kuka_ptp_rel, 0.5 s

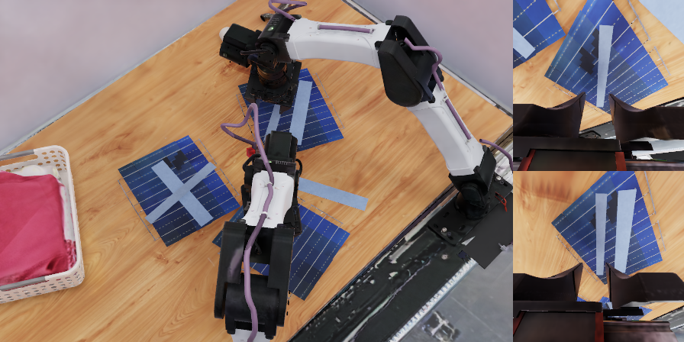R joints 22 130 112 -64 22 77, 442 -158 54, 25 -30 -92, -83 -56 -4, 48. L joints -51 101 67 -43 -5 -15, 213 54 42, 20 -12 -97, -57 -82 -1, 49. Camera -190 460 1186, 39 -36 -85, -68 -74 0

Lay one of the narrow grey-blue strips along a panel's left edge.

R: PTP_REL {A1 -0.07, A2 1.10, A3 -1.70, A4 2.27, A5 -0.03, A6 -0.11}
R: GRIP(48.0)
L: PTP_REL {A1 0.10, A2 1.67, A3 -0.96, A4 1.83, A5 0.33, A6 0.26}
L: GRIP(48.4)
